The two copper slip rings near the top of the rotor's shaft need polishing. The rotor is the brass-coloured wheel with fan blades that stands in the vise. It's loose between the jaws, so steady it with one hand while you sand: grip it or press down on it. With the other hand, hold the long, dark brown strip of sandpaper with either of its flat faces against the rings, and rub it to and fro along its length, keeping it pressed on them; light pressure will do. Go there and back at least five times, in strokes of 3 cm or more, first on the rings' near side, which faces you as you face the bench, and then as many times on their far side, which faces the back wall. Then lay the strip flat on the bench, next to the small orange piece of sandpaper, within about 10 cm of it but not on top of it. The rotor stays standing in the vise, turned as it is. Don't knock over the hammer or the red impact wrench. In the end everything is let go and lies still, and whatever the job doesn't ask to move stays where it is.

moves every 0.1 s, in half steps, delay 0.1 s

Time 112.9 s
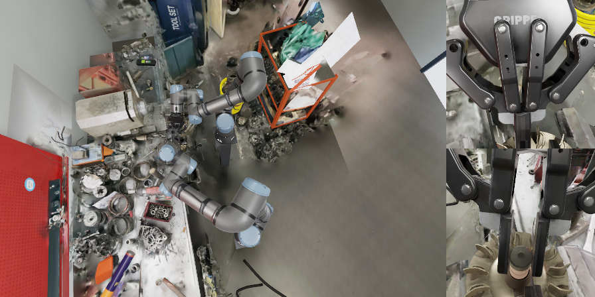C572 R424818369495565424401487496002 L427811367497583556600506496018

R501504522 L496500498
R502508534 L496500498
R501508540 L496500498
R503510545 L495500495
R503510545 L495500495
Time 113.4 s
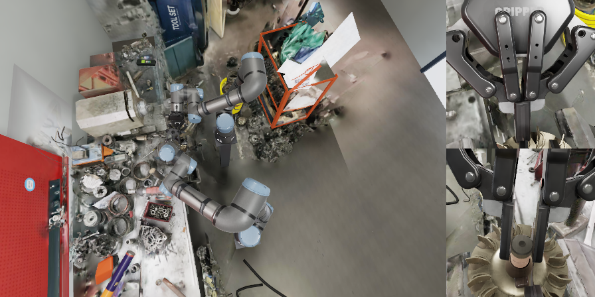C572 R424819372495565424401487496002 L427811367497583556600506496018

R503510543 L495500495
R502508534 L495500495
R501506526 L495500495
R501502508 L495500495
R499498492 L495500495
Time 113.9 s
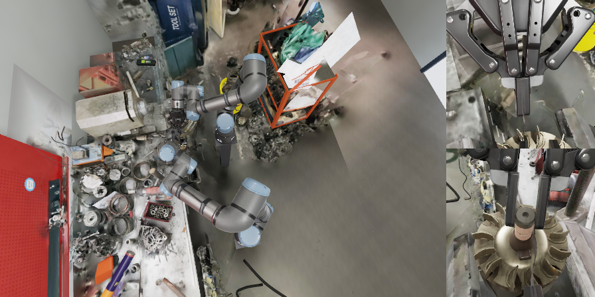C572 R424820378495565424401487496003 L427811367497583556600506496018

R499496476 L494500497
R498492466 L494500497
R501492458 L496500498
R501492454 L496500498
R501492454 L496500498
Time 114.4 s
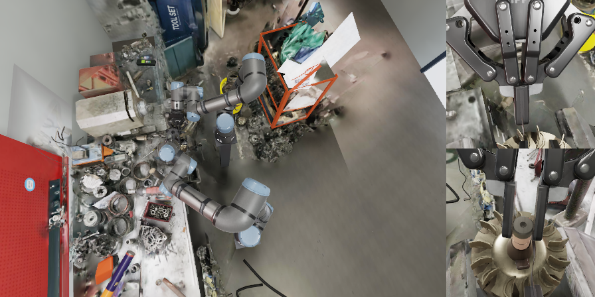C572 R424819375495565424401487496002 L427811367497583556600506496018

R501492456 L496500498
R500494466 L496500498
R501496474 L496500498
R501498492 L496500498
R501500506 L496500498
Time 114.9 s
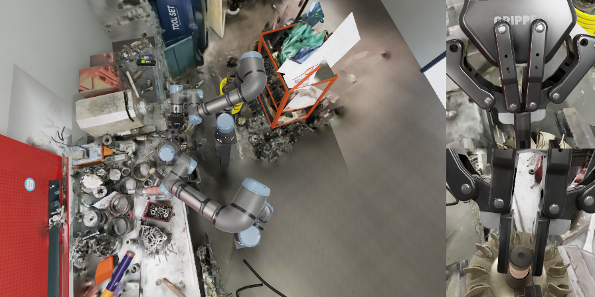C572 R424818369495565424401487496002 L427811367497583556600506496018

R502504520 L496500498
R502506530 L496500498
R502506538 L496500498
R501508540 L494500497
R501508540 L495500495
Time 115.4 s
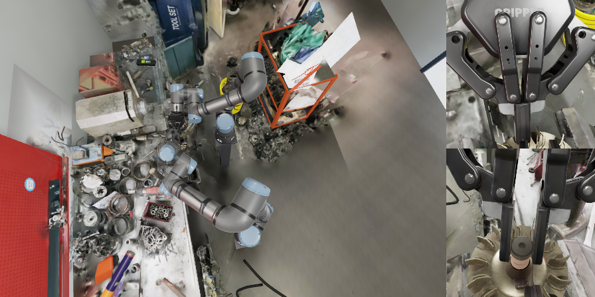C572 R424819372495565424401487496002 L427812367497583556600506496018

R502508538 L494500497
R502506530 L494500497
R501506524 L494500497
R502504514 L494500497
R501502508 L495500495
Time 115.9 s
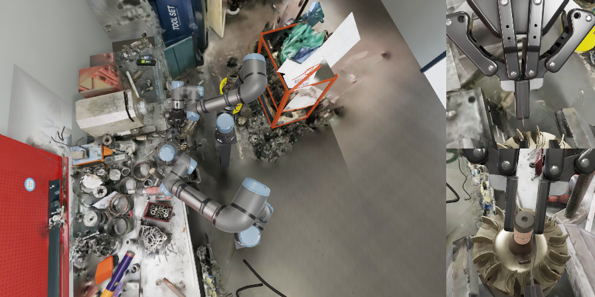C572 R424820377495565424401487496003 L427812367497583556600506496018

R502502504 L495500495
L495500495
L494500497
L494500497
L494500497
L494500497
L494500497
L494500497
L495500495
L495500495
L494500497
R499498492 L494500497
R500498484 L494500497
R499496474 L494500497
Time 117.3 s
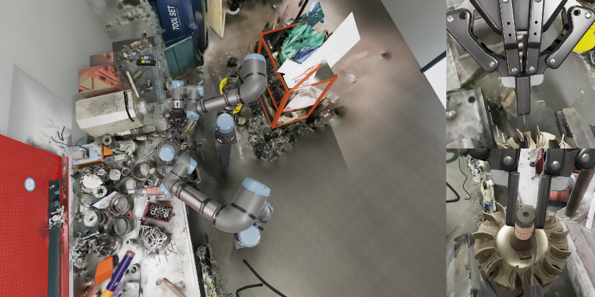C572 R424820378495565424401487496003 L427812367497583556600506496018

R500494466 L494500497
R500492462 L495500495
R501492458 L495500495
R501492460 L494500497
R501494460 L494500497
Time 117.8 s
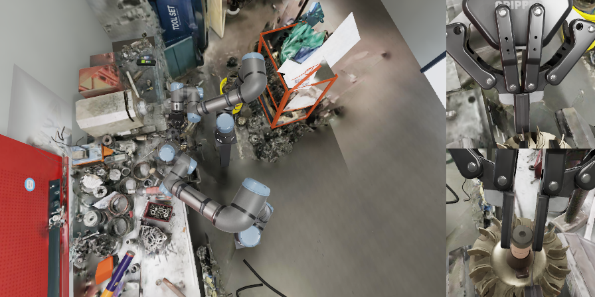C572 R424819373495565424401487496002 L427812367497583556600506496018

R502494468 L496500498
R501496476 L496500498
R501500492 L496500498
R501502506 L496500498
R502504520 L496500498
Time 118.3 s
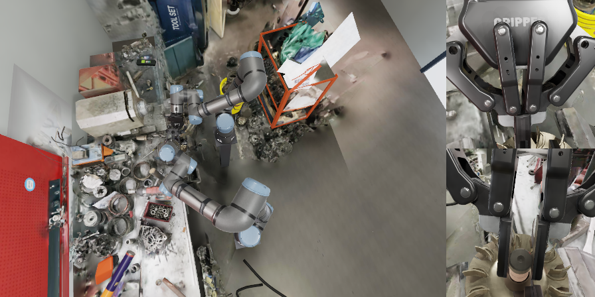C572 R424818369495565424401487496002 L427812367497583556600506496018

R502506532 L496500498
R502508538 L494500497
R503508543 L494500497
R501508540 L495500495
R502508538 L495500495
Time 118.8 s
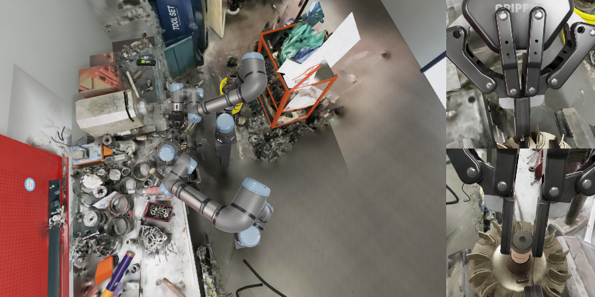C572 R424819373495565424401487496002 L427812367497583556600506496018

R502506530 L495500495
R501506524 L494500497
R502504514 L494500497
R501502508 L494500497
R502502504 L494500497
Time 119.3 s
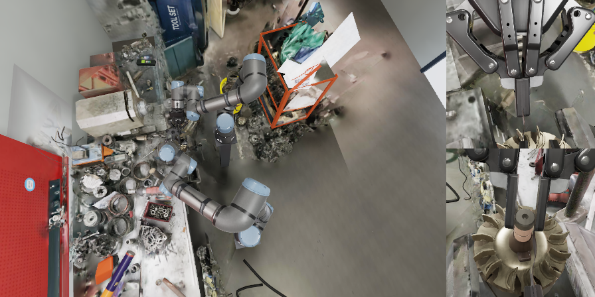C572 R424820377495565424401487496003 L427812367497583556600506496018

L494500497
L495500495
L494500497
L495500495
L494500497
L494500497
L494500497
L494500497
L494500497
L495500495
R497500508 L495500495500500500526
R496500516500504500497 L494500497500500500526
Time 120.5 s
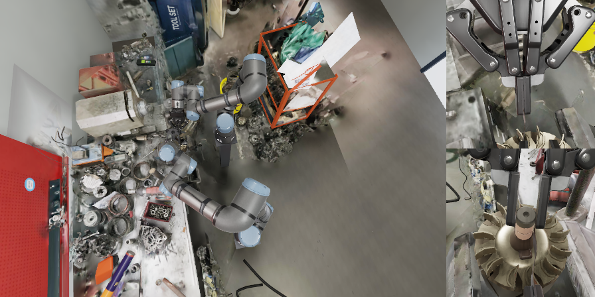C572 R424820378495565424401487496003 L427812367497583556600506496018

R495496530500506500497 L495482487500500500526
R494490538498508498497 L497466477500500500526
R492470549498512498497 L502426450500500500525
R494448556498516498497 L508386428500500500507
R507408541498514498497 L521368390
